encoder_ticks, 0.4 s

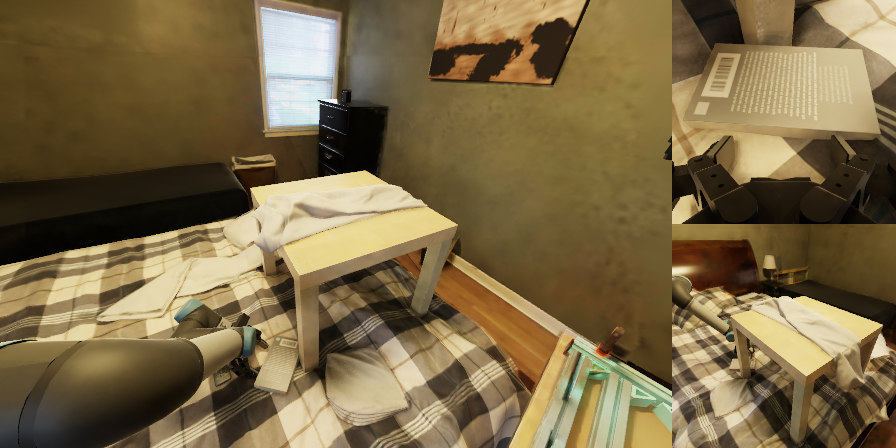R joints -215 -42 91 -128 -134 105, 502 -398 -32, -51 -49 -71, -70 72 0, 85. Camera -2 -247 793, 64 -57 -51, -64 -77 5
-400,1567,3083,589,524,3239,85

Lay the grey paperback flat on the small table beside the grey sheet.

-412,1591,3022,667,534,3302,85
